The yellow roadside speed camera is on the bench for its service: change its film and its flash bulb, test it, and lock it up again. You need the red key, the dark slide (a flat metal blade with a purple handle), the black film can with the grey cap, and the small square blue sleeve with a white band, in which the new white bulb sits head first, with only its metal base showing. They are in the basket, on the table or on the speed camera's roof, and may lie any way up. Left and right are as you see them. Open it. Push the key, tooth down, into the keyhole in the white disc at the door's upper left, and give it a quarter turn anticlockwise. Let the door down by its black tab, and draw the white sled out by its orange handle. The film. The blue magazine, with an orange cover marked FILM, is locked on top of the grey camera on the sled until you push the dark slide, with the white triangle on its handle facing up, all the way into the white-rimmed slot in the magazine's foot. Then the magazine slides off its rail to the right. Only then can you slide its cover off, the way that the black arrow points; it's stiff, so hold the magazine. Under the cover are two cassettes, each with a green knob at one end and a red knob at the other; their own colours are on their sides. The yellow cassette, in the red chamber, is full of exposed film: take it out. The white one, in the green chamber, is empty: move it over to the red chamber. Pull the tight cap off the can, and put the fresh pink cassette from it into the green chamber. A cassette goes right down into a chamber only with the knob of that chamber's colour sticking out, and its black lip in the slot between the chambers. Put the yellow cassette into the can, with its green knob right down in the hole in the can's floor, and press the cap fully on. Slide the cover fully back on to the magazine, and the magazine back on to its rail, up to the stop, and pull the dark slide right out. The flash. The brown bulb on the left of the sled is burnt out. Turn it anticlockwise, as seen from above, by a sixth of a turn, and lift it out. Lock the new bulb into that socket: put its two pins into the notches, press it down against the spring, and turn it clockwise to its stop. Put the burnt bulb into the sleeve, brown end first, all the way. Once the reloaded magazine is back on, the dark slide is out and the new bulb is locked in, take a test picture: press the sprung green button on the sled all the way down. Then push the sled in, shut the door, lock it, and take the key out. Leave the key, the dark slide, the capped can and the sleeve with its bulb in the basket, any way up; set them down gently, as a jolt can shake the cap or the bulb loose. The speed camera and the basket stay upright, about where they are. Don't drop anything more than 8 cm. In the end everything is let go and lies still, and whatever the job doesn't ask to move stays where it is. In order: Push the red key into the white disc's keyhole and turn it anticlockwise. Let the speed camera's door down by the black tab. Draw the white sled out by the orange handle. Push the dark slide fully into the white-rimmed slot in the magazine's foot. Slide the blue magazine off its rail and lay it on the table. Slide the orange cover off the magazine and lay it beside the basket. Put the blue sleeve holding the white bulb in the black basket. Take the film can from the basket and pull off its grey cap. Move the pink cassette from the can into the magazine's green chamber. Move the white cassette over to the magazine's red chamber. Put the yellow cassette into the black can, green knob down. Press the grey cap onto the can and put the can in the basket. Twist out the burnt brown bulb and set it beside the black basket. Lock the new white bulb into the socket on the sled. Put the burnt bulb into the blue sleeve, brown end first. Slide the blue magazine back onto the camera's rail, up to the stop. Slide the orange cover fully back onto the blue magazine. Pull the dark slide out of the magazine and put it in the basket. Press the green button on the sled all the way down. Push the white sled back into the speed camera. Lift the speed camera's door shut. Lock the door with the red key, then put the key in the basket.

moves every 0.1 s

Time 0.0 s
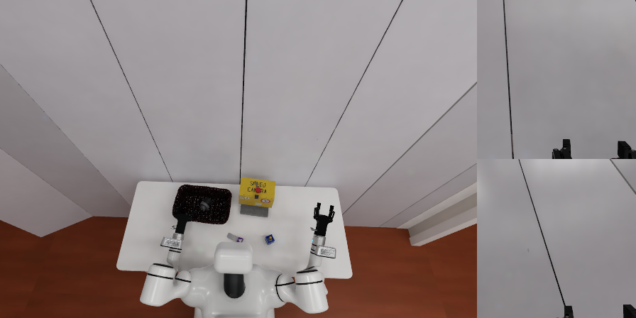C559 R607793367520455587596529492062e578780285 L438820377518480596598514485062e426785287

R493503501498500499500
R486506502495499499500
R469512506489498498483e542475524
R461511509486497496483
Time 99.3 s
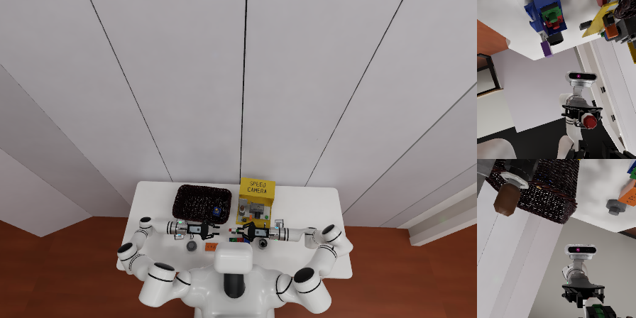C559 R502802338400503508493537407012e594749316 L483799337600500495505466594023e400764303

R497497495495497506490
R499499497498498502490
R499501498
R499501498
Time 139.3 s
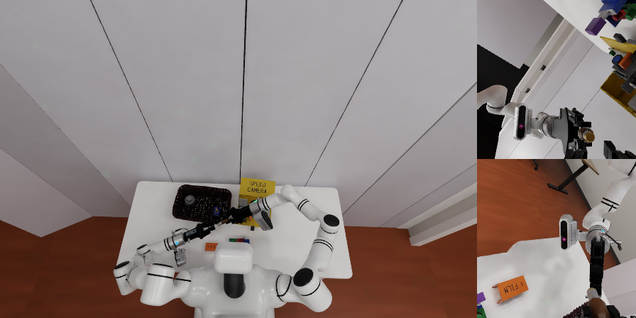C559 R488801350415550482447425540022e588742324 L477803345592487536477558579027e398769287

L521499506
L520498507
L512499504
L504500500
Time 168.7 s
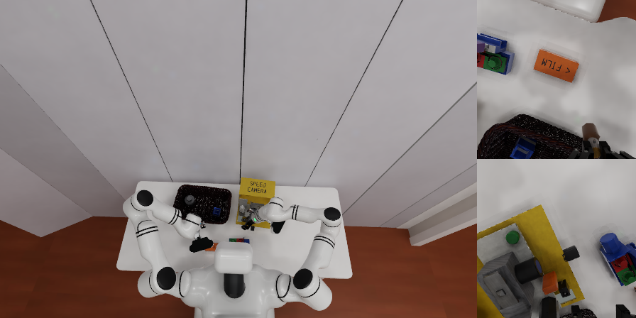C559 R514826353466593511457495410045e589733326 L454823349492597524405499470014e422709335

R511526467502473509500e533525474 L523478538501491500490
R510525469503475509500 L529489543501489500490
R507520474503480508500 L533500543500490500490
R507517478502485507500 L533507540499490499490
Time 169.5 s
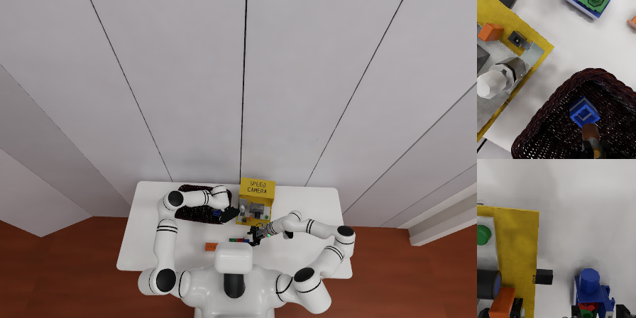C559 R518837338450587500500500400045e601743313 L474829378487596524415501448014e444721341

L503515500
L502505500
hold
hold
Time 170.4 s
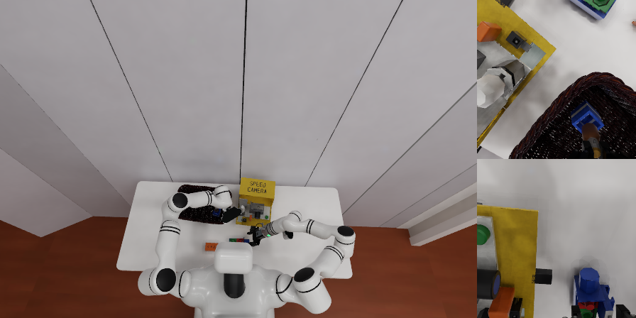C559 R518837338450587500500499400045e601743313 L475834379485597521415499447014e447726340

L500506499
L499505500
L499505500
L499506501
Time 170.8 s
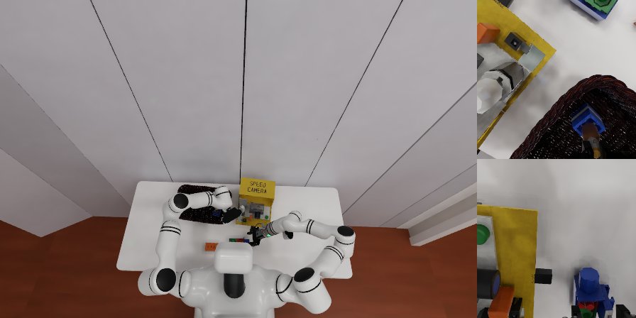C559 R518837338450587499500499400045e601743313 L475836378485597521415499447014e447728340

L499507500
L499505500
L499505500
L499506501
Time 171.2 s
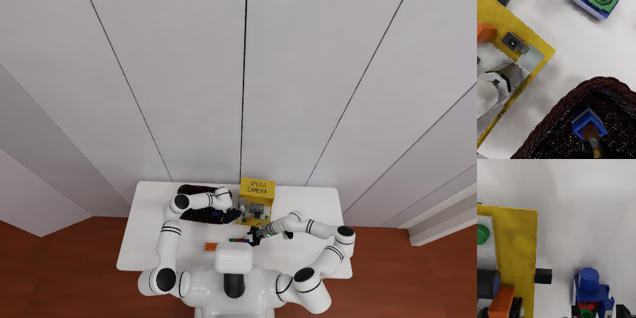C559 R518837338450587499500499400045e601743313 L475838378485597521415499447014e448729340

L499507500
L499505500
L499505500
L499506501
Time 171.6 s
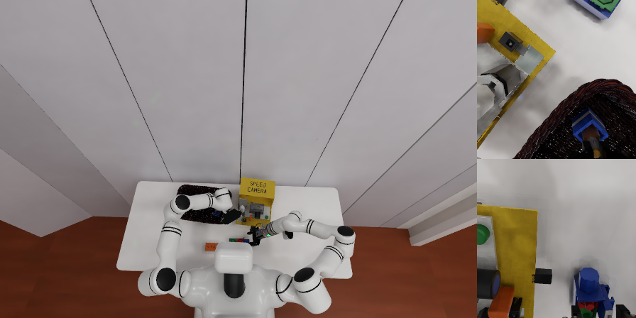C559 R518837338450587499500499400045e601743313 L475840378485597521415499447014e448731340

L499507500
L499505500
L499505500
L499506501
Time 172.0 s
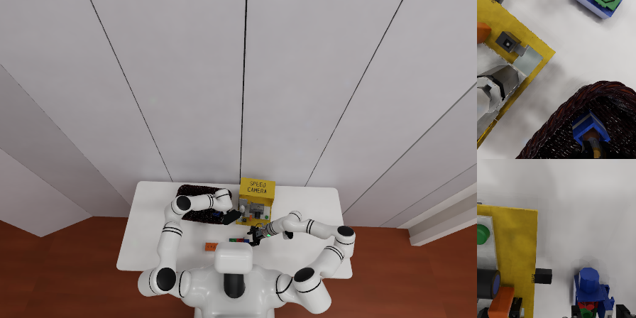C559 R518837338450587499500499400045e601743313 L475842378485597521415499447014e449732340

L499507500
L499506500
L499504500
L499503501
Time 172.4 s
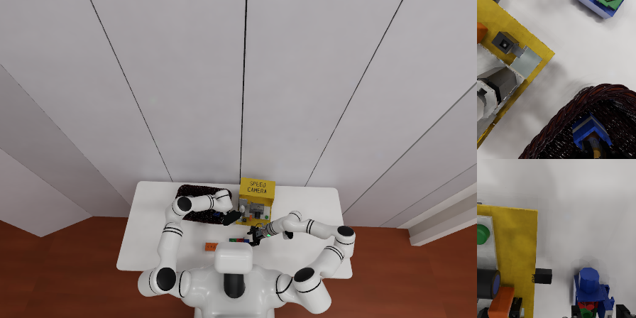C559 R518837338450587499500499400045e601743313 L475844378485597521415499447014e449733340

L499503501
L499503500
L499502500
L499502500
L500500500
hold
L500499500
hold
L500500500500500500514
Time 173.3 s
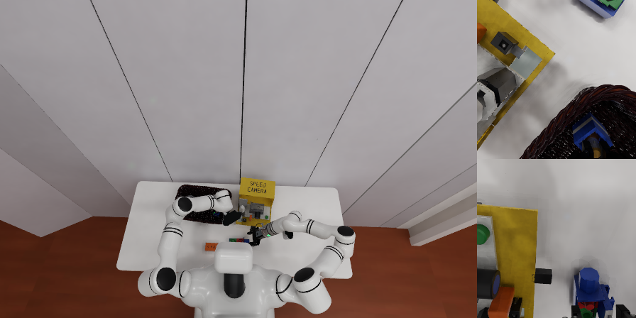C559 R518837338450587499500499400045e601743313 L475844378485597521415499447014e449734339

L500500500500500500514
L500500500500500500511
hold
hold
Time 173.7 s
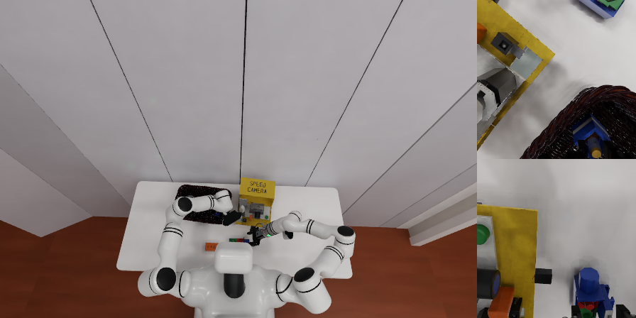C559 R518837338450587499500499400045e601744313 L475844378485597521415499447026e449733339

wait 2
R500514499 L500492500
R500527499 L500485500
R499535497 L501473492500495498528
R495535498 L502464482500491496528
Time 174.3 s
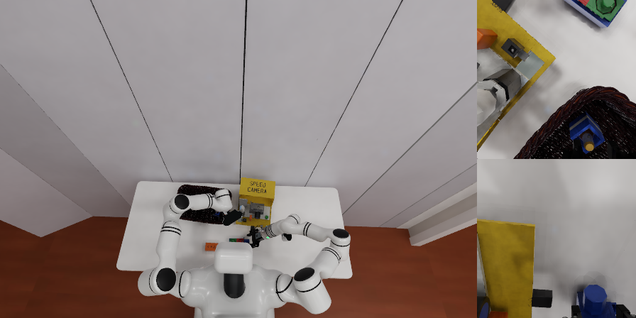C559 R518846338450587500500500400045e598749312 L476839376486597520417499444036e447729340

R492527497 L502460472499486494517
R490519497 L501460465499482492500
R493510499 L494475462498479491500e465483496
R498504499 L486490462497478491500e460495494
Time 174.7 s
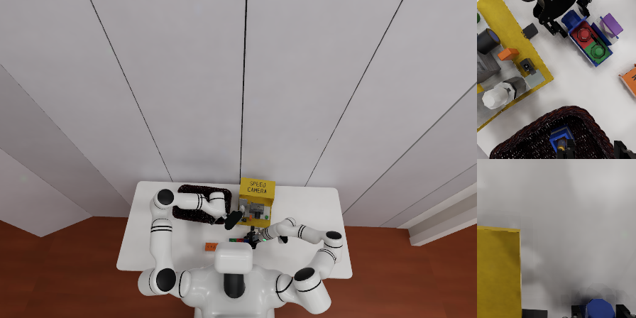C559 R514854337449586499500499400045e594755312 L476825359494599513437507422053e435718340

L472512461496475492500
R502501501 L470524461495474491500
R502501501 L467529461494475492500
L469529462494475492500
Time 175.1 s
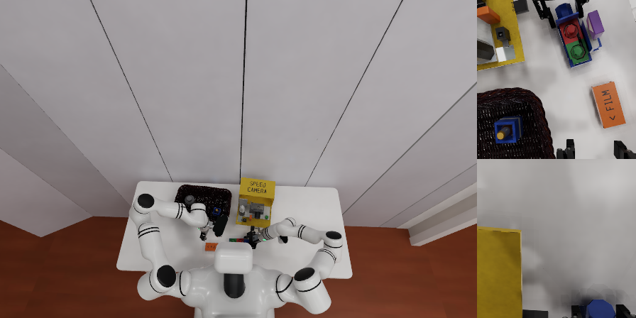C559 R514855338450586499500499400045e594755312 L464834342503600505471505404053e417722335

L474525468495479494500e460522478
L478521474495483495500e467520478
L486514482497488496500
L490509488498492498500
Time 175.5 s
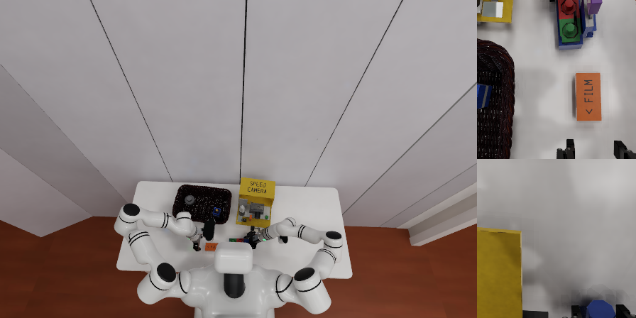C559 R514855338450586499500499400045e594755312 L456841333508600500493501400053e405729329

L497504495499497499500
L498501499
hold
hold
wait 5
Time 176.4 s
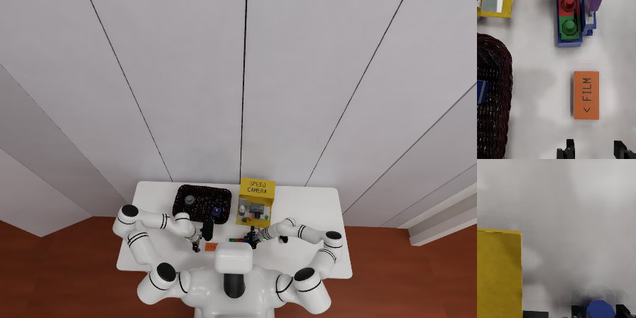C559 R515855338450586499500499400045e594755312 L455842333509600499494500400053e404729328

R500500500500500499460
R500500500500500499460
R499499500500499500467
R499499500500500501473
